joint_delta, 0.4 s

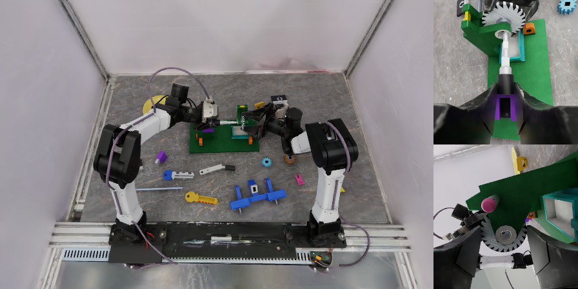R joints 10 120 48 60 -46 93, 413 -75 107, 54 83 -14, -25 0 -97, 70. L joints -20 109 74 -13 50 58, 402 44 114, 14 -87 -47, -97 -2 -26, 24. Camera -160 0 962, 48 4 -88, 2 -100 -3

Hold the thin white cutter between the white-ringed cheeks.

R496510508495495497459 L497507503513493489477
